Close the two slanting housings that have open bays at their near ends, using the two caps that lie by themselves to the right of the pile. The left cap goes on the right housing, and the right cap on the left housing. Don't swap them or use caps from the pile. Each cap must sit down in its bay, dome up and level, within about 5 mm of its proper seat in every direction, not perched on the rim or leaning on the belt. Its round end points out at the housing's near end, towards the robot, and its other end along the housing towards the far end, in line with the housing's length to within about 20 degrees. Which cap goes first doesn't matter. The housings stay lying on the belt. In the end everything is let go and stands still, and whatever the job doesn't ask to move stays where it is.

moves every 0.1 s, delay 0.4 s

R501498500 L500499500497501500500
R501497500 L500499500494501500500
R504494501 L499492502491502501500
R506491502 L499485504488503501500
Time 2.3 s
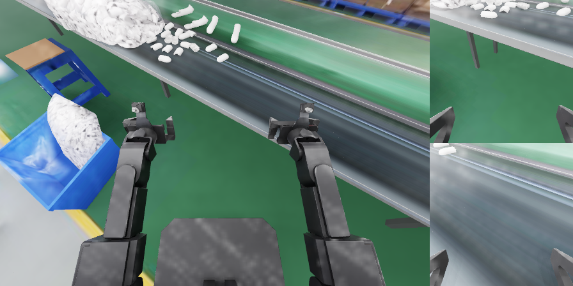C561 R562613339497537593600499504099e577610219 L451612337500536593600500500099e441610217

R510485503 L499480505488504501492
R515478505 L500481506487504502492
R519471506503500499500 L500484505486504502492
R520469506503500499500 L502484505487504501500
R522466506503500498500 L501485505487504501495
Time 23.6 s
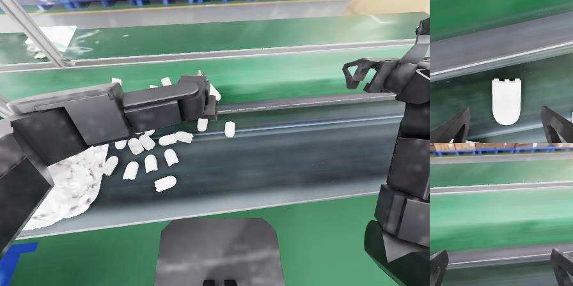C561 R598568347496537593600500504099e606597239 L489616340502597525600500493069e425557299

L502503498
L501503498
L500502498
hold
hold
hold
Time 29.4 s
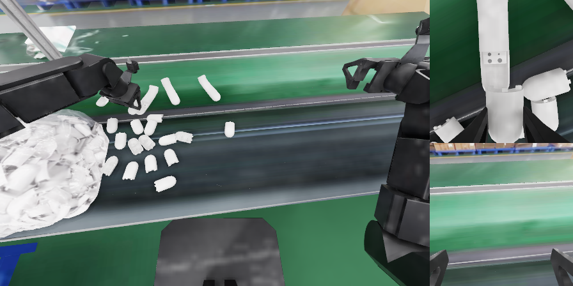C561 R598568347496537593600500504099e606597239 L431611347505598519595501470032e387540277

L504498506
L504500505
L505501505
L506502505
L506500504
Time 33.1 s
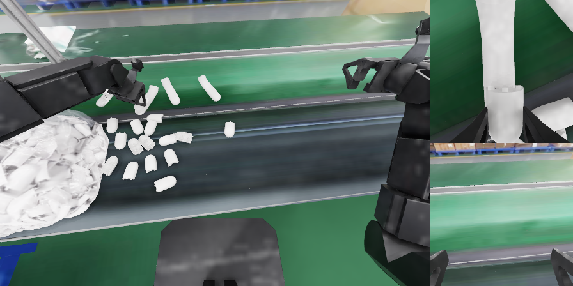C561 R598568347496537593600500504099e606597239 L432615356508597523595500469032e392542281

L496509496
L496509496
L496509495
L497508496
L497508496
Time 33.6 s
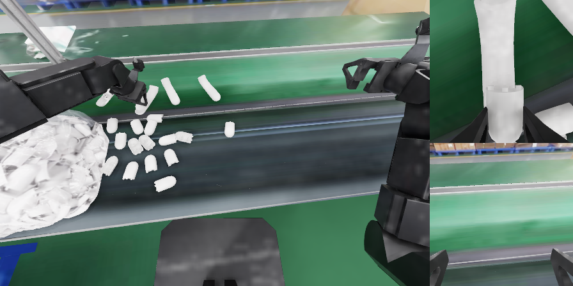C561 R598568347496537593600500504099e606597239 L433616357508597523595500470032e393543282

L497507496
L497504496
L497500496
L497491495
L496481493
L496484492499501501500
L496488494
L498492496501500500500
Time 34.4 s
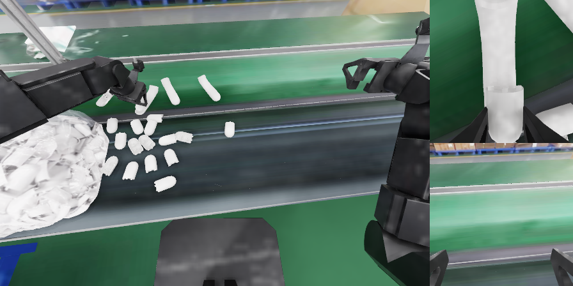C561 R598568347496538593600500504099e606597239 L432616357507597523595500470032e392543281

L499493495
L499493496
L500497497
L502500499
L503501499
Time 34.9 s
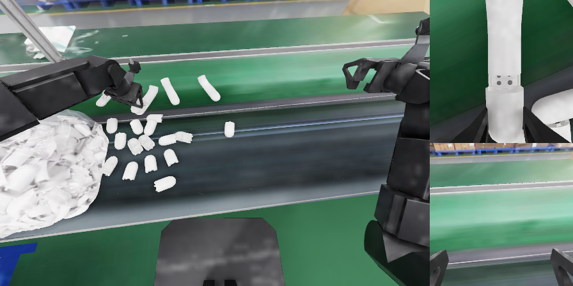C561 R598568347496538593600500504099e606597239 L430615353505598520596501471032e390542280

L502499500
L500496501
L501495501
L501496501
L501496502
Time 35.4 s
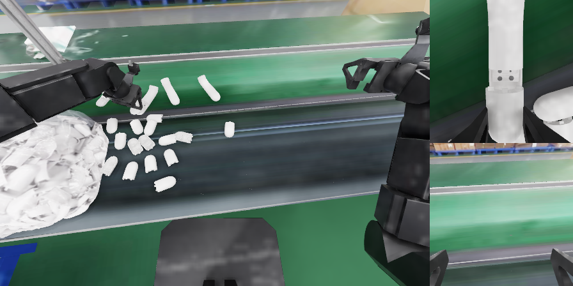C561 R598568347496538593600500504099e606597239 L429616352505598520596501471032e390542279

L501496502
L501496502
L501497501
L501498500
L501498501
L502498501
L501498501
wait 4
L501496502
L501492503
L502490504500501499500
L502491504
L500495502
L498498501
hold
hold
L500503501501500500500
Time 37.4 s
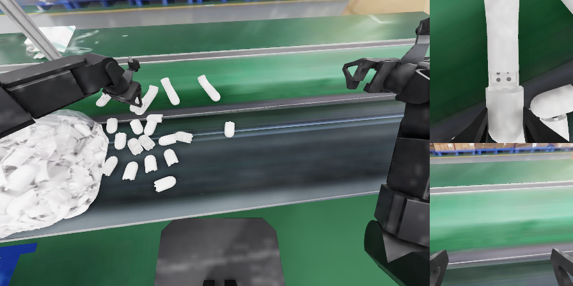C561 R598568347496538593600500504099e606597239 L430613353506598520595501469032e390541279

L500505502
L499510501
L498513501
L499513500
L498514500499498500500
L497515499
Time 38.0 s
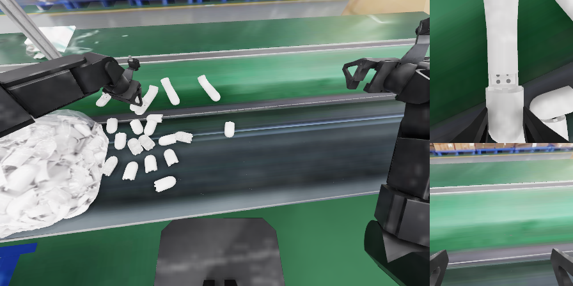C561 R598568347496538593600500504099e606597239 L430613353506597521595501469032e390540279

L497514498
L498512499
L498512500
L497512501
L497512500
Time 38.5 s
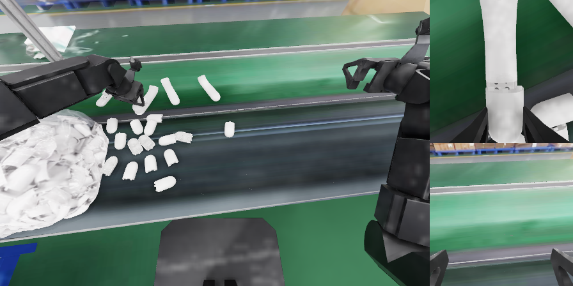C561 R598568347496538593600500504099e606597239 L431615355507597523595500469032e391541280

L497511499
L496510498
L497509497
L497509497
L497509497
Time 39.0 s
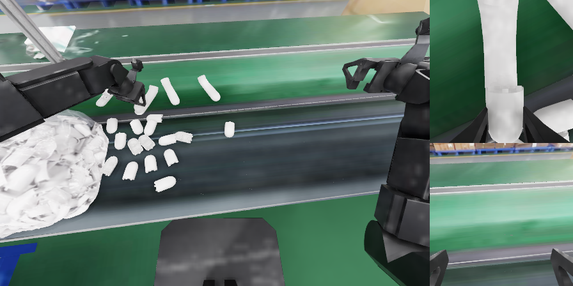C561 R598568347496538593600500504099e606597239 L432616356508597523595500469032e392542281

L497509497
L497506498
L497506498
L497506498
L497505498
L497505498
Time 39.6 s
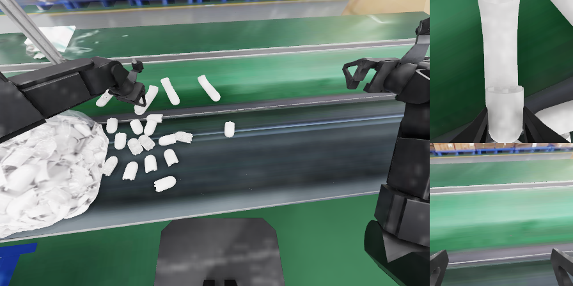C561 R598568347496538593600500504099e606597239 L431617356507597522595500469032e392543281

L497505498
L497505498
L497503496498499501500
L496501495497500501500
L494497492494500502500
L492493489491500503500
L494489495494500503500
L497487500
L498487504
L500491502
L499492502
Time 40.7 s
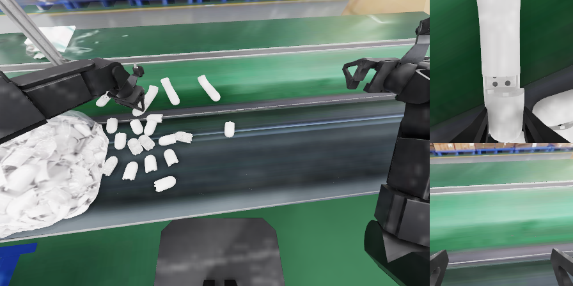C561 R598568347496538593600500504099e606597239 L430618351504599512595500469032e392543282

L499492502
L499492502
L499492502
L499493502
L501495501
L502498500
L502499500
hold
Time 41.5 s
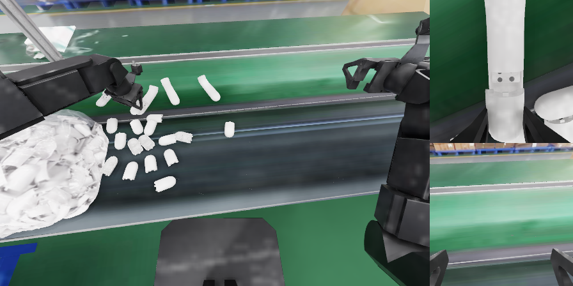C561 R598568347496538593600500504099e606597239 L429616352503599512595501470032e392541282

hold
L502502502
L502505503499501500500
L502507504
L502508506
L501508505
L500508504
L499508504
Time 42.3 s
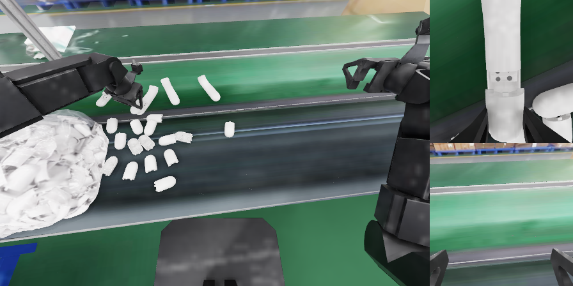C561 R598568347496538593600500504099e606597239 L430616352504599511595500468032e392541282

L499508504
L500508504
L499507502
L498506501
L498505500
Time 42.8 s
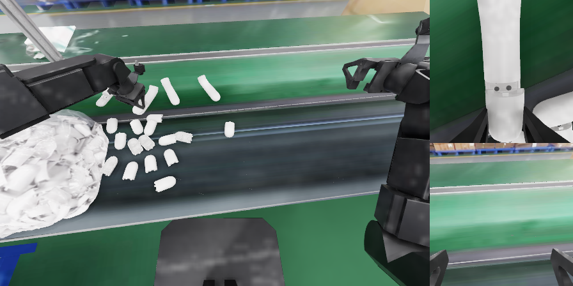C561 R598568347496538593600500504099e606597239 L430617354504599511595500468032e394542284

L498505500
L498505500
L498505500
L499504501
L500503500
L500502499
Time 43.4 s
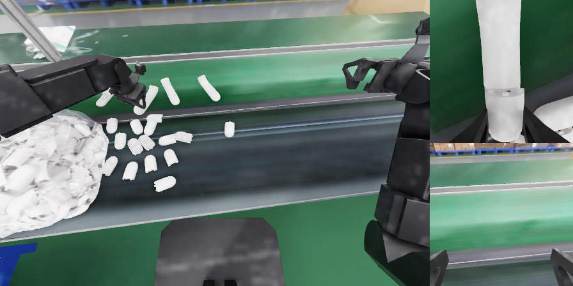C561 R598568347496538593600500504099e606597239 L431618355504599511595500468032e395542284

hold
L500502499
hold
hold
hold
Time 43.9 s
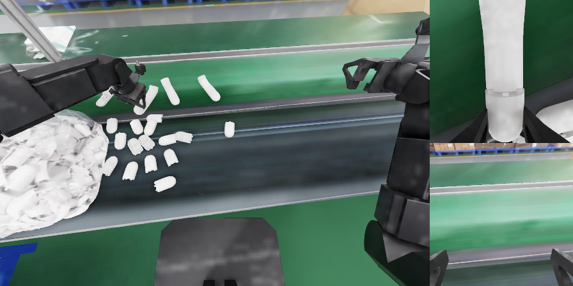C561 R598568347496538593600500504099e606597239 L430619355504599511595500469032e395542285

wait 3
L500500500500500500525
L500499500500500500525
L500499500500500500517
hold
hold
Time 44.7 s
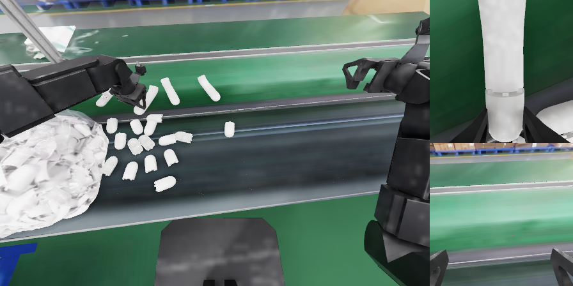C561 R598568347496538593600500504099e606597239 L430619355504599511595500469036e395542285

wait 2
L500495500
L500491500
L502483500
L503477501
L513467501502501499509
L519461500503501499509
